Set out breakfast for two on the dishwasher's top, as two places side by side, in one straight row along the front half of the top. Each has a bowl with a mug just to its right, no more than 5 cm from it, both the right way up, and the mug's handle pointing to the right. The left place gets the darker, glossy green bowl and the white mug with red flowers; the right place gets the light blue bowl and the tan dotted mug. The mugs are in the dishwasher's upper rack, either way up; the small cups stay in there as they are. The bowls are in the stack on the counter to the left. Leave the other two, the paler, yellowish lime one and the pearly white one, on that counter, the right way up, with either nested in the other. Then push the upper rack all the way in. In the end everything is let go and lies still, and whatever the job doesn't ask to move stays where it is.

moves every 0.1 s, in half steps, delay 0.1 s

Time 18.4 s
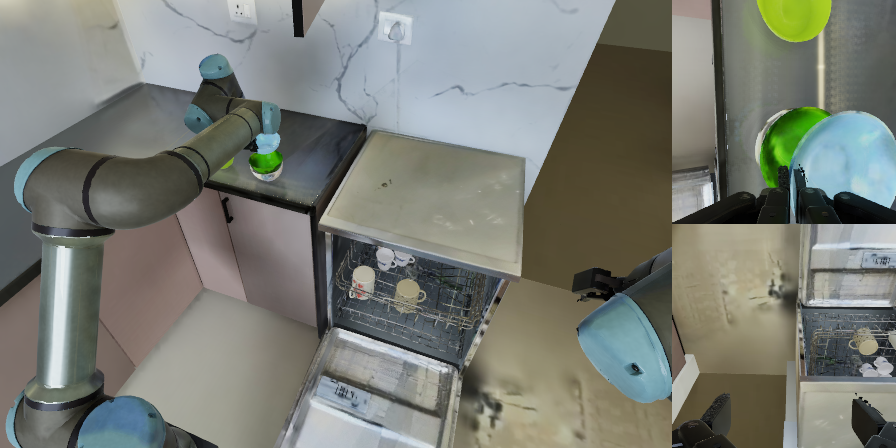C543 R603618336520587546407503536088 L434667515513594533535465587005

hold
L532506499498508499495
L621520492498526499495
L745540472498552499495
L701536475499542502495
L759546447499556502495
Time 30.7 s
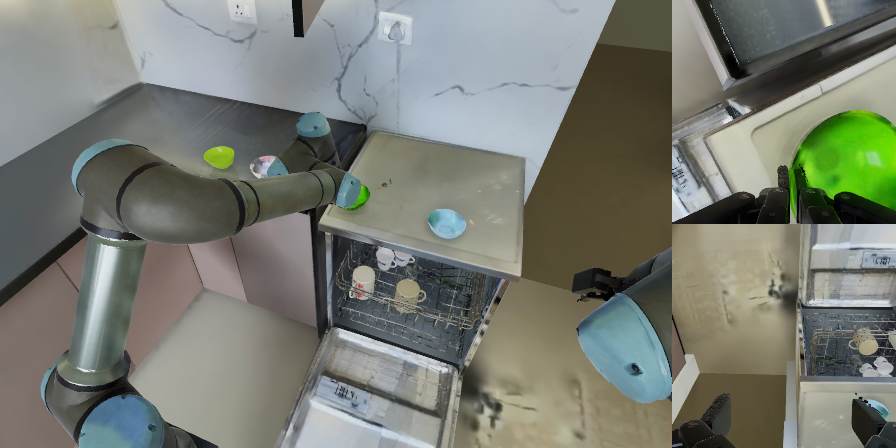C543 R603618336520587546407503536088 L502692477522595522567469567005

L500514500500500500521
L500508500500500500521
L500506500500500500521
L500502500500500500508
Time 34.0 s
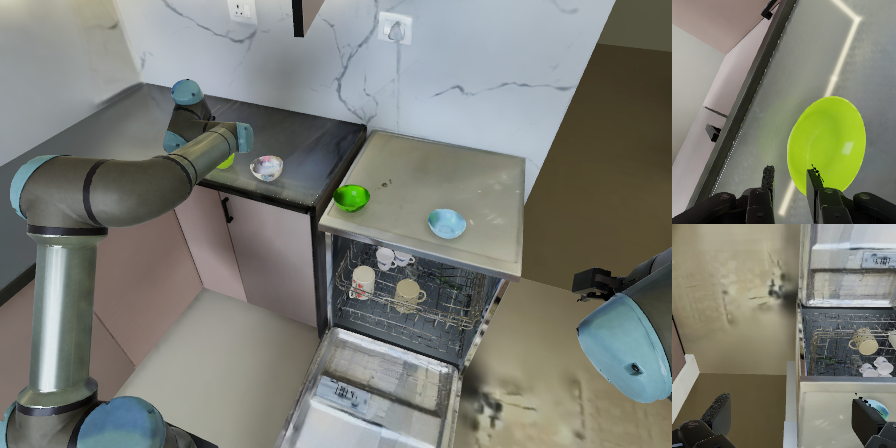C543 R603618336520587546407503536088 L399682527496590543493456590026

L500504500
L500504500
L500506500
L500506500
L500506500
L500506500
L500506500
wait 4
L496510505
L493518508503500499500
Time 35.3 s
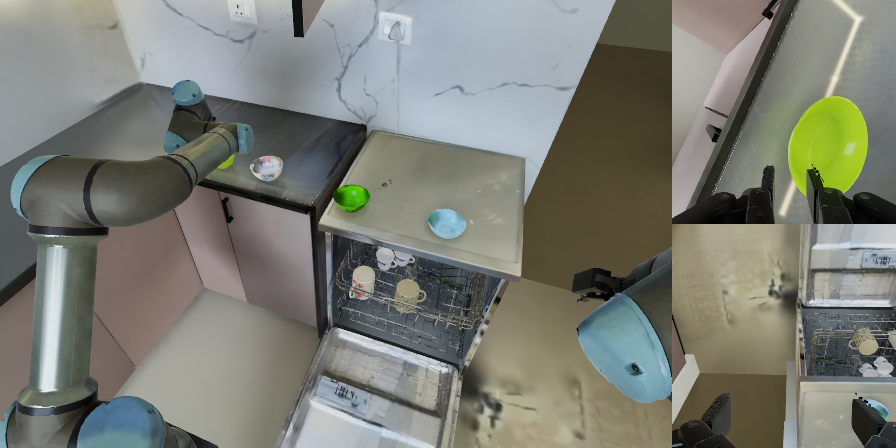C543 R603618336520587546407503536088 L399683527496590543493457590026

L489526513
L489526513504500500500
L491530512
L493524512
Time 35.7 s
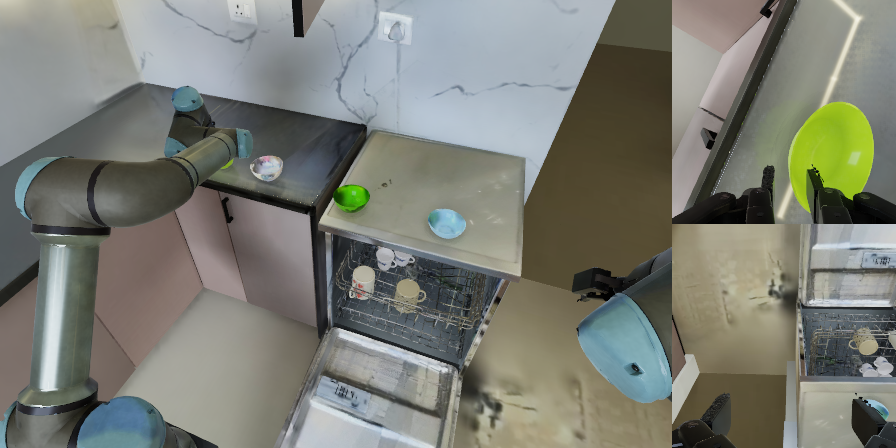C543 R603618336520587546407503536088 L397688530497589545493455589026

L494526511
L495524513
L497522514
L499522515
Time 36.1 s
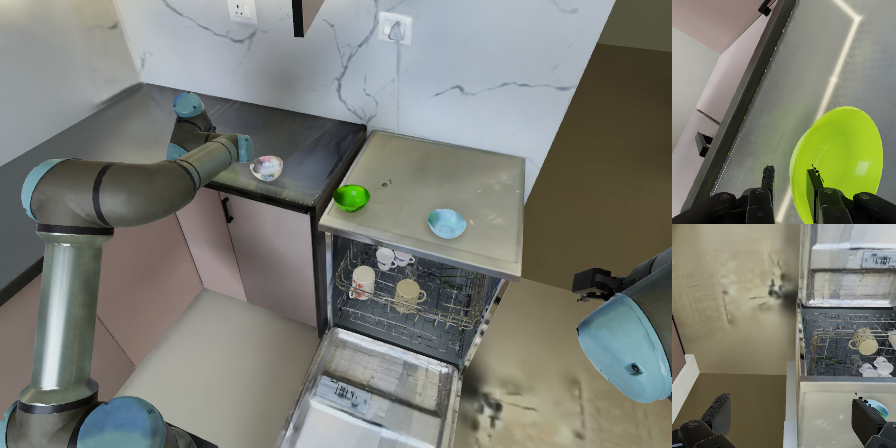C543 R603618336520587546407503536088 L396693532496589545493455589026

L499512508
L499506504500502500474
L500498500500502500474
L500498500500500500476
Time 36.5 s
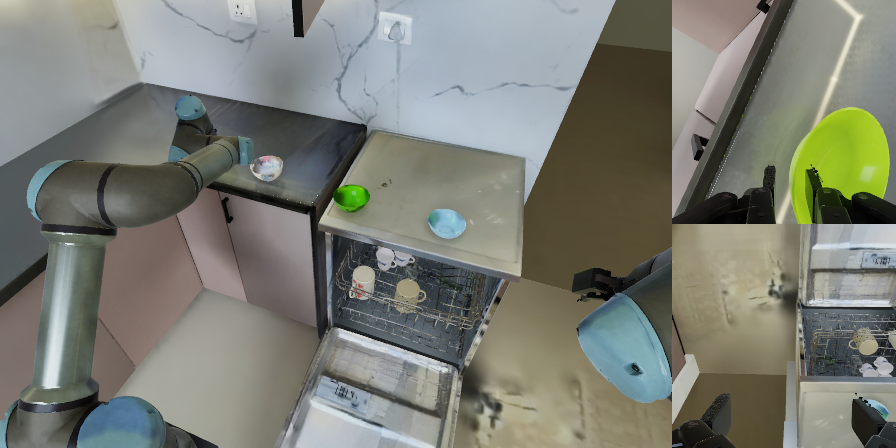C543 R603618336520587546407503536088 L396695533497589545493455589016

L500498500500500500492
L500498500500500500495
L500498500500500500495
L500488500500500500495
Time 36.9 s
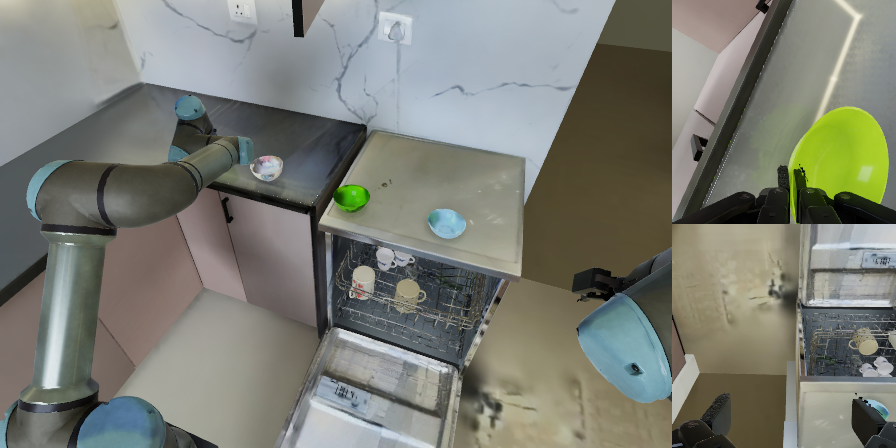C543 R603618336520587546407503536088 L396694533497589545494455589005

L500476500
L500466500
L501460503
L502460501
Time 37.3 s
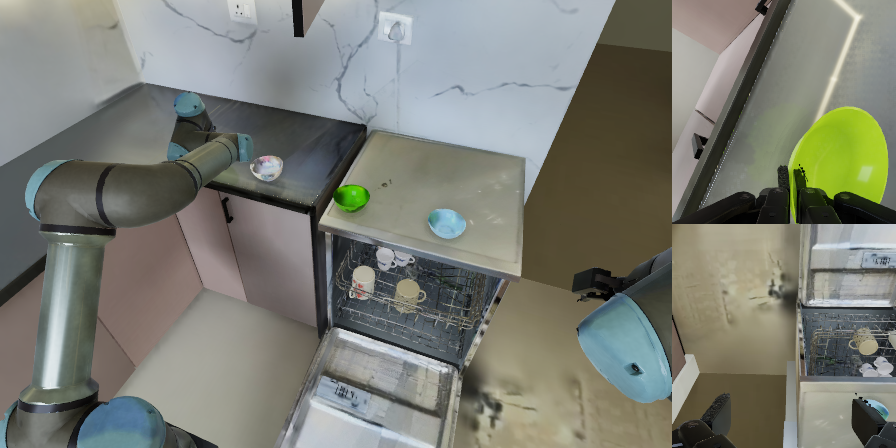C543 R603618336520587546407503536088 L396691533497589545494455589005

L500460500
L500460500
L501460503
L501472503
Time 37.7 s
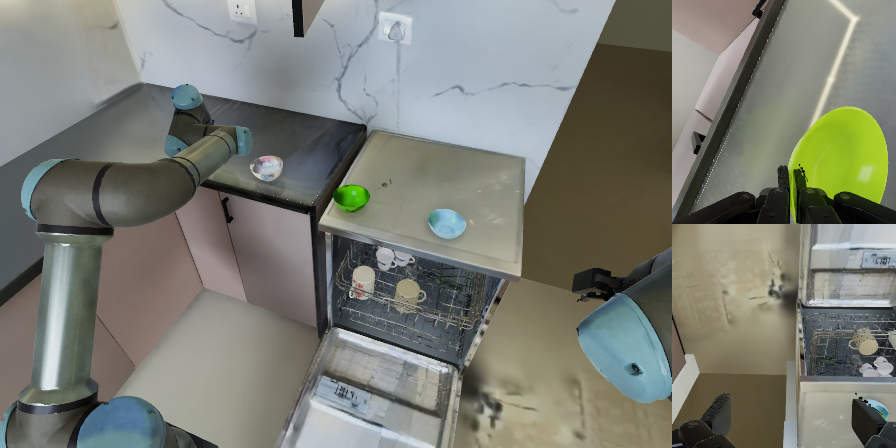C543 R603618336520587546407503536088 L396686532497589545494455589005

L500482500
L500492500
L500492500
L500492500
L500492500
L500492500
L500492500
L500492500
L500494500
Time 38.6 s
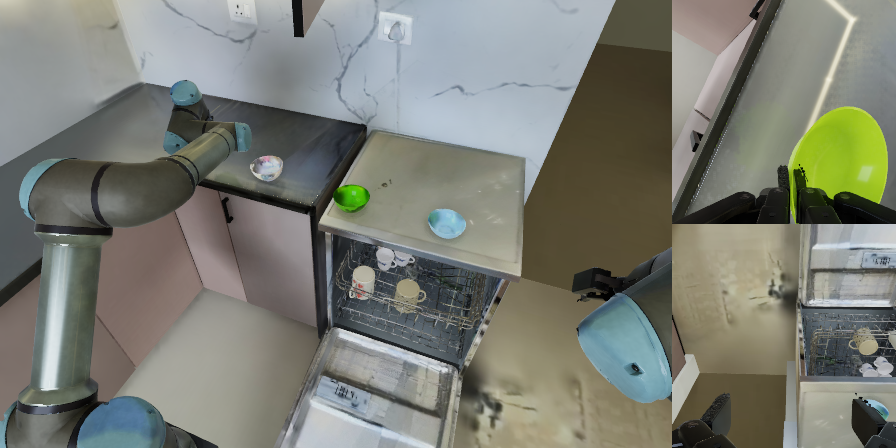C543 R603618336520587546407503536088 L396684533497589545494455589005

hold
hold
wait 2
L559486486500506500495
L679454443498522499495
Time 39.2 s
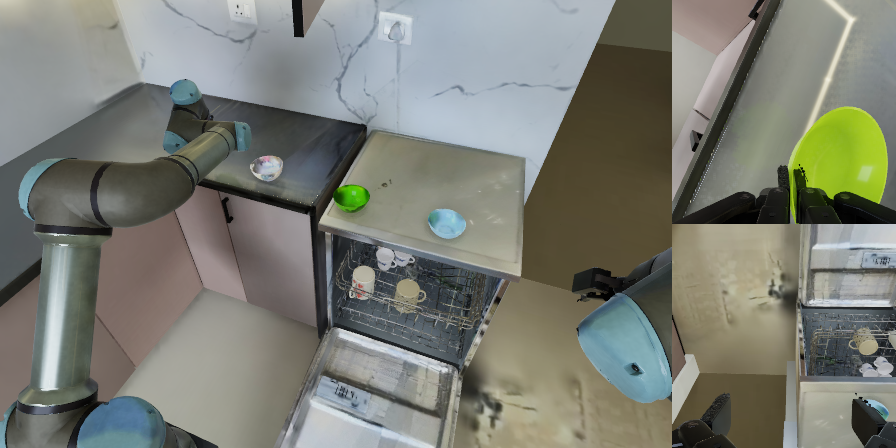C543 R603618336520587546407503536088 L397683532497589545494455589005

L783428394496536500495
L709446414498528499495
L638466432498520499495
L548492475500506500495
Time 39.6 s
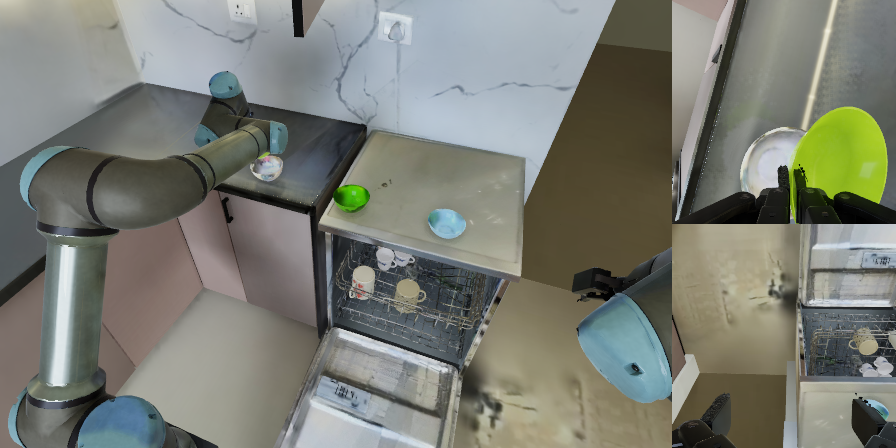C543 R603618336520587546407503536088 L433673519504590544509456589005

L540494479
hold
L501504498
hold
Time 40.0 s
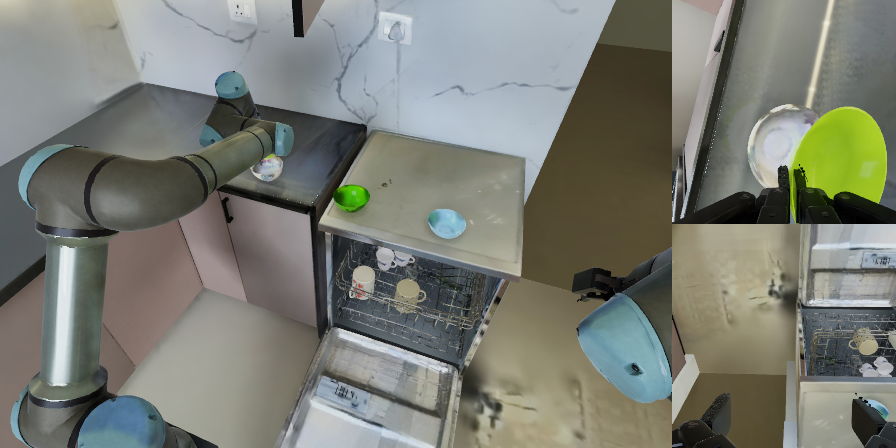C543 R603618336520587546407503536088 L439673516505590544511456589005

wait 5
L500512500
L500522500
L499530502
L499534502
L499534502
L500534500
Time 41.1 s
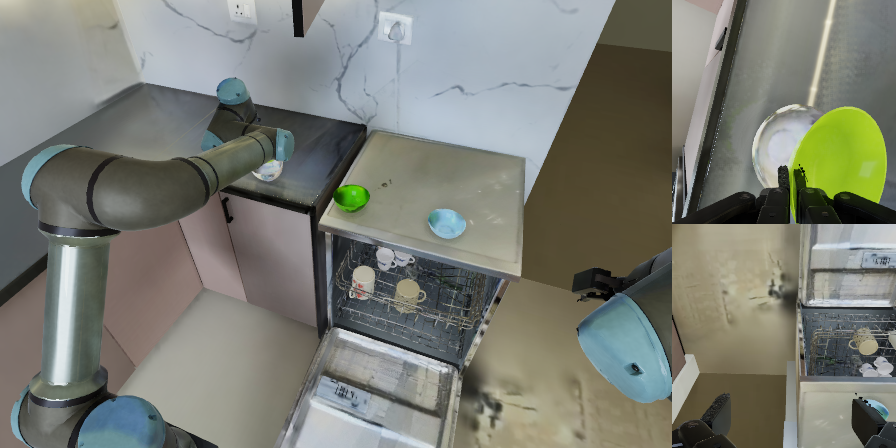C543 R603618336520587546407503536088 L439677516505590544511456589005

L500534500
L500534500
L500534500
L500534500
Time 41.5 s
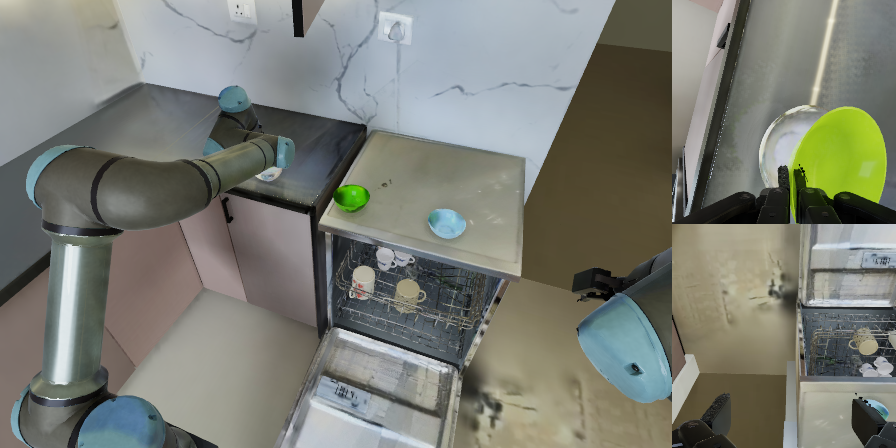C543 R603618336520587546407503536088 L439682516505590544511456589005

L500530500
L500526500
L500522500
L500520500
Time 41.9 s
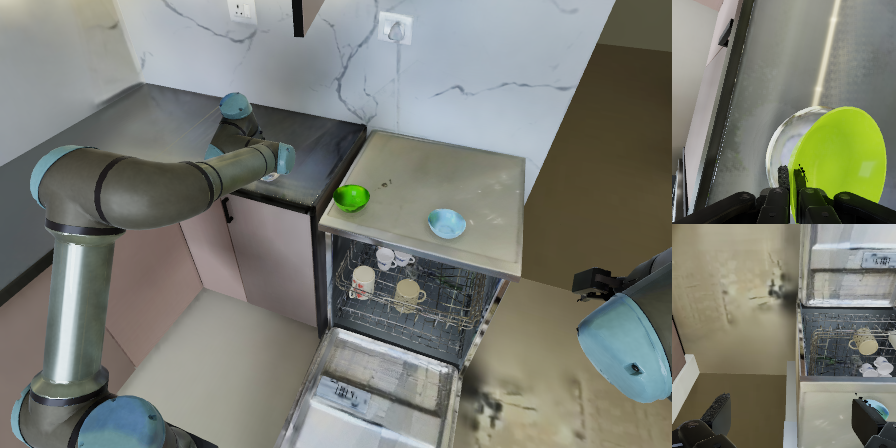C543 R603618336520587546407503536088 L439686516505590544511456589005

L500514500500500500521
L500508500500500500521
L500504500500500500521
L499504502498500499509
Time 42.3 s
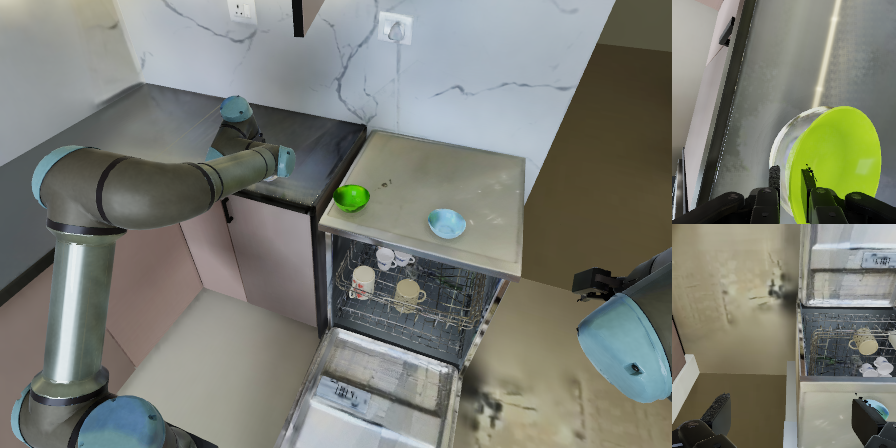C543 R603618336520587546407503536088 L439687516505590544511456589026

L499494497
L498484493
L497474490
L499470491
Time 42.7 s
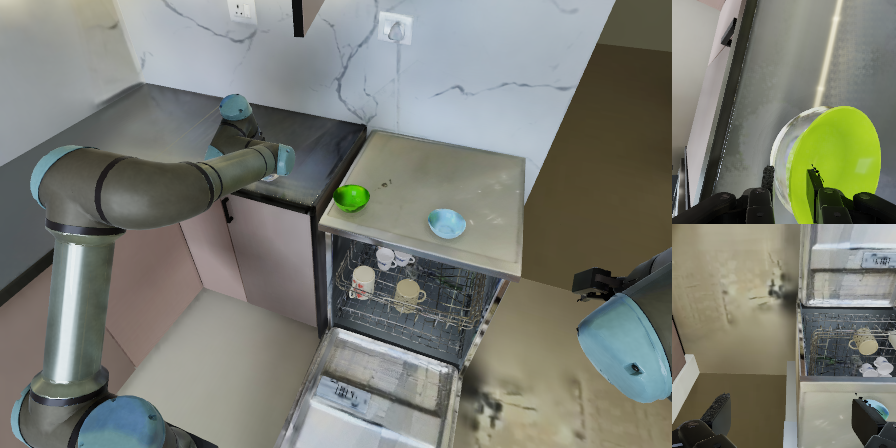C543 R603618336520587546407503536088 L439686515505590543511456589026

L500468494
L501466496
L500474500
L500474500
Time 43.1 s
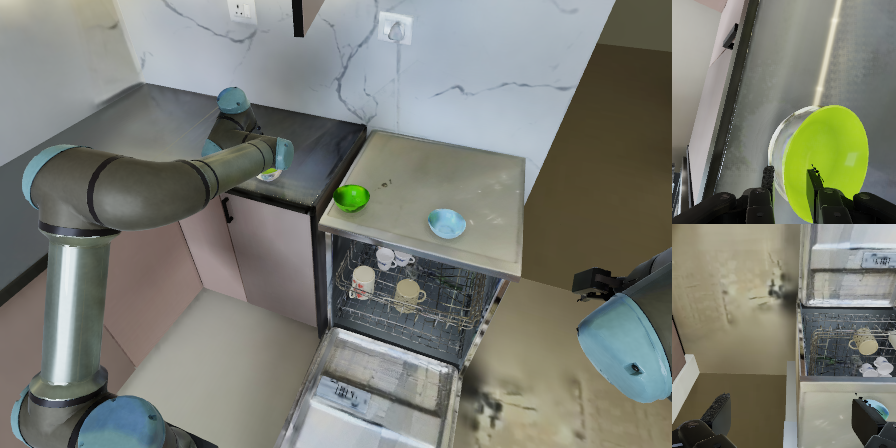C543 R603618336520587546407503536088 L438680514505590543511457590026

L500472500
L500476500
L500488500
hold
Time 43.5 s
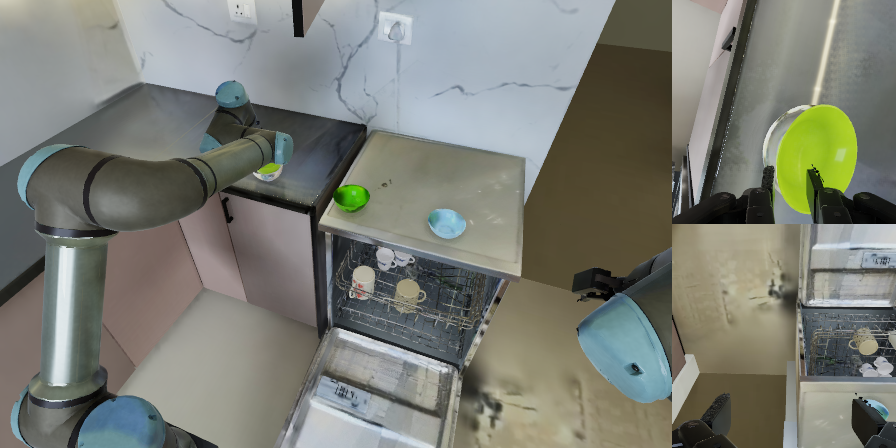C543 R603618336520587546407503536088 L438677513505590543511457589026

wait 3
R505502504
R515508516
R533520538499500504500
R547536562496500505500
R557554587495498507500
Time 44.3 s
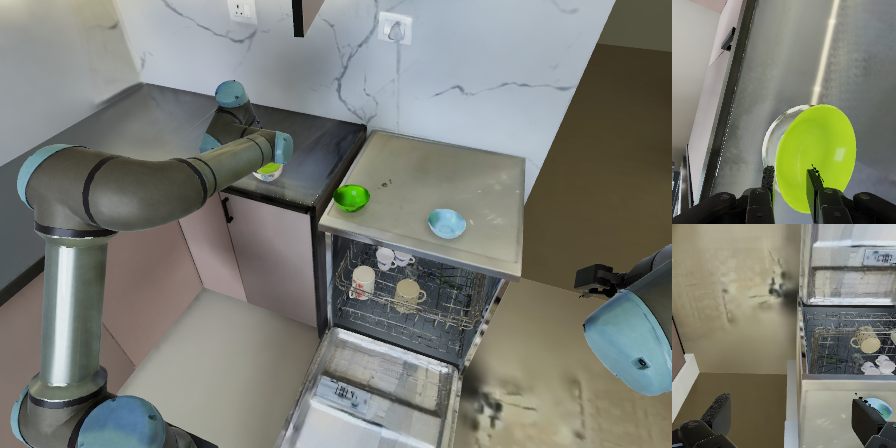C543 R608621342519587545407502536088 L438677513505590543511456589026

R559570612493498506500
R554592635493498506500
R540616656493500506500
R522640670493500506500
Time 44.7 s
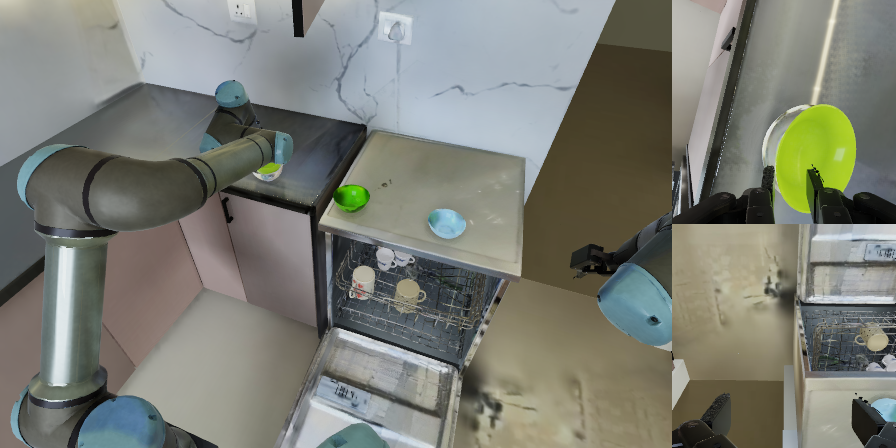C543 R617636364515590542406500535088 L438677513505590543511456589026

R499662681493500506500
R472684684494500504500
R442702679495500502500
R414714667495500502500
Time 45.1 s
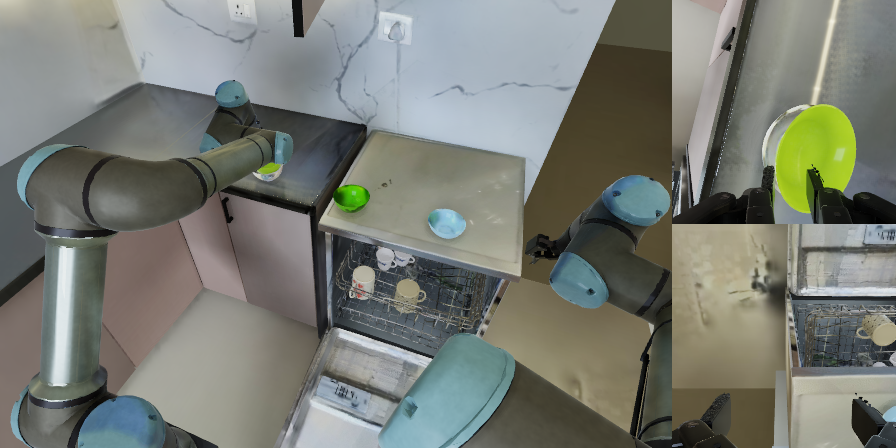C543 R615663393513591539407498535088 L438677513505590543511456589026

R394718648494500500500
R379716624
R370708597
R371692571
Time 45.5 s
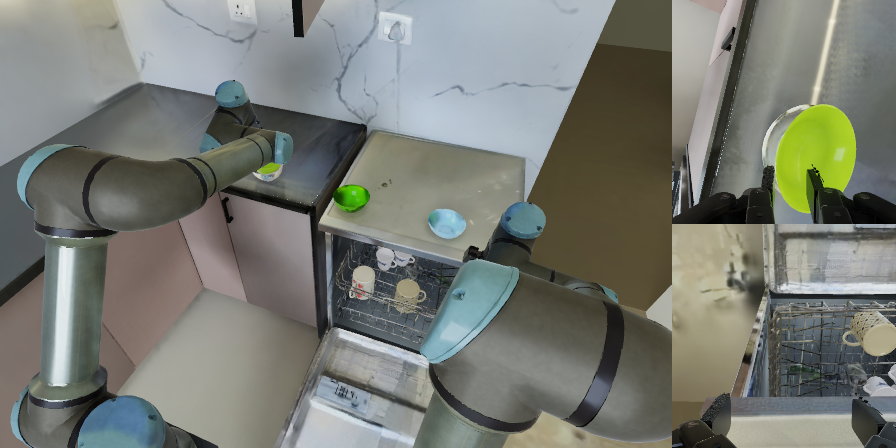C543 R594707421513592536407499536088 L438677513505590543511456589026

R379670549498500499500
R397640530
R422604516
R452564508
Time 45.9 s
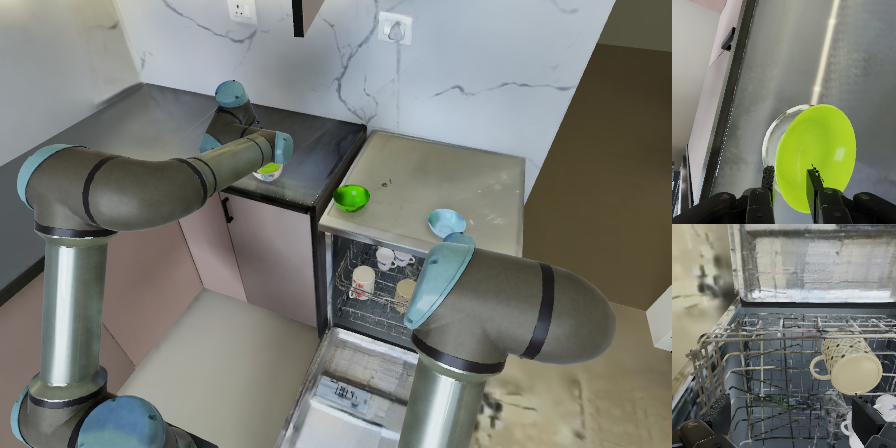C543 R576731427513593535407500536088 L438677513505590543511456589026

R480528503
R495508502
hold
hold
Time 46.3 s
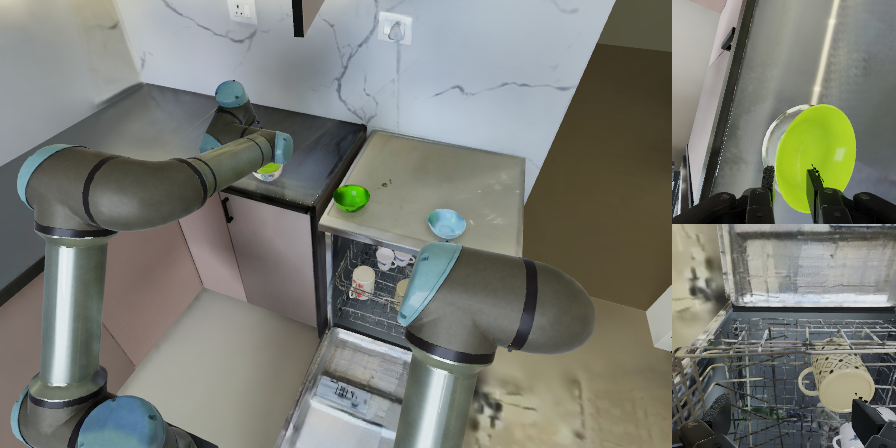C543 R572737428513593535407500536088 L438677513505590543511456589026

hold
R500512504500500500460
R502522507500500500460
R504530512500500500460
R504530512500500500460
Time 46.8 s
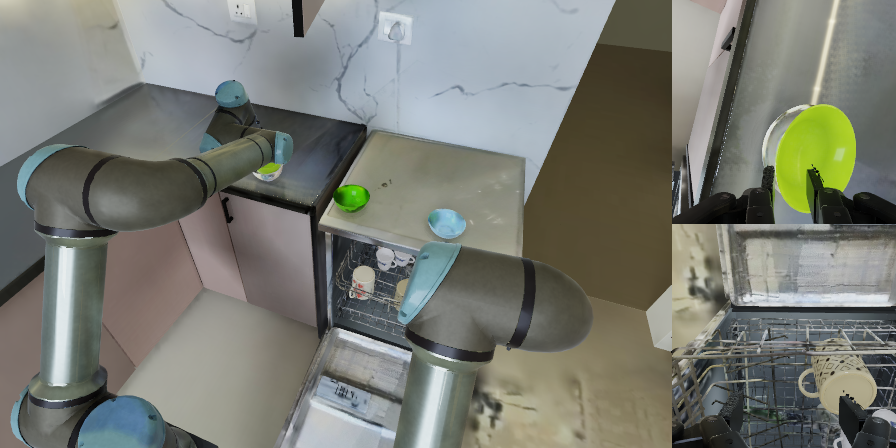C543 R572739429513593535407500536065 L438677513505590543511456589026

R504530512500500500469
R505532510500500500479
R505532510500500500490
R505532510
